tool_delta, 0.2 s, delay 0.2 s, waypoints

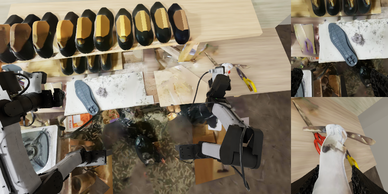R 435 744 342, 60 41 69, 71 -67 -22, 42. L -385 562 183, -3 87 49, 100 1 5, 94. Camera 878, 0 96 30, 100 0 0

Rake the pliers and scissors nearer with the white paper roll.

R500501498500500500463 L500500500
